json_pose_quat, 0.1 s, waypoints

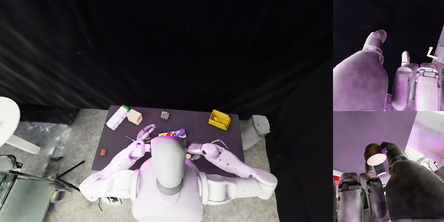R 247 -139 94, -17 20 -97, -76 -65 0, 35, tips -46 -74 199, -45 -121 200, -25 -78 97, -4 -80 91, 14 -84 82. L 415 120 227, 55 -82 16, 57 22 -79, 54, tips -48 71 195, -48 137 196, -22 83 95, -3 85 90, 15 90 78. Camera -93 -1 1357, 50 3 -87, 4 -100 -1
{"right": {"position": [0.247, -0.139, 0.094], "rotation": [0.057, -0.900, 0.416, 0.119], "gripper": 0.035, "thumb": [-0.046, -0.074, 0.199], "index": [-0.045, -0.121, 0.200], "middle": [-0.025, -0.078, 0.097], "ring": [-0.004, -0.080, 0.091], "little": [0.014, -0.084, 0.082]}, "left": {"position": [0.415, 0.120, 0.227], "rotation": [0.438, 0.016, 0.646, -0.625], "gripper": 0.054, "thumb": [-0.048, 0.071, 0.195], "index": [-0.048, 0.137, 0.196], "middle": [-0.022, 0.083, 0.095], "ring": [-0.003, 0.085, 0.090], "little": [0.015, 0.090, 0.078]}}

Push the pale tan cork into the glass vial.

{"right": {"position": [0.360, -0.085, 0.154], "rotation": [0.185, -0.869, 0.431, 0.158], "gripper": 0.021, "little": [0.014, -0.085, 0.082]}, "left": {"rotation": [0.436, 0.016, 0.648, -0.624], "gripper": 0.057, "thumb": [-0.048, 0.072, 0.195], "index": [-0.048, 0.136, 0.196]}}
